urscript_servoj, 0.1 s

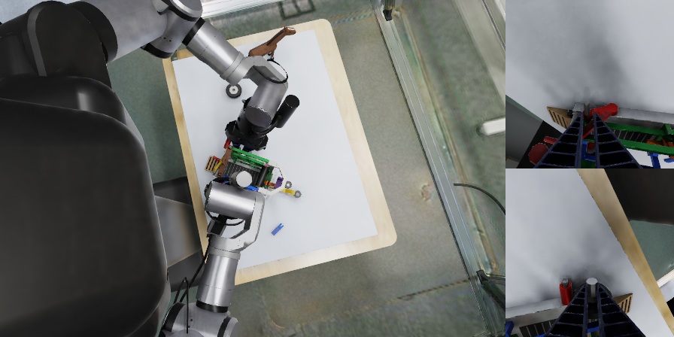R joints -23 -8 59 -87 -26 81 97, 141 53 32, -19 12 -97, -81 54 22, 13. L joints -38 42 -61 -80 71 71 -7, 224 172 40, -29 -12 -95, 82 -55 -18, 15. Camera 211 -50 995, 4 16 -99, 97 -24 0
servoj([-0.4010, -0.1392, 1.0258, -1.5187, -0.4511, 1.4144, 1.6989]) # right
rq_move(222) # right
servoj([-0.6569, 0.7409, -1.0585, -1.4037, 1.2344, 1.2416, -0.1249]) # left
rq_move(217) # left

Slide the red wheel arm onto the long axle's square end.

servoj([-0.4336, -0.1607, 1.0580, -1.5220, -0.4872, 1.3994, 1.7335]) # right
rq_move(255) # right
servoj([-0.6625, 0.7500, -1.0580, -1.4150, 1.2367, 1.2526, -0.1285]) # left
rq_move(199) # left
